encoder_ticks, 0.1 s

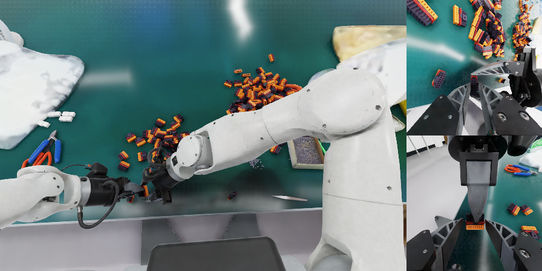R joints -159 80 139 -109 88 0 12, 248 180 68, -20 71 -67, 96 26 0, 44. L joints 98 40 -56 -132 -147 25 -17, 243 202 82, 17 -64 -75, 19 -72 66, 13. Camera 85 10 713, 48 -3 -88, -6 -100 0
243,2959,3629,804,3053,2047,2181,44,3161,2499,1406,549,375,2327,1856,13

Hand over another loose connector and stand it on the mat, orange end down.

281,2921,3604,773,3028,2018,2193,44,3161,2499,1406,549,375,2327,1856,7
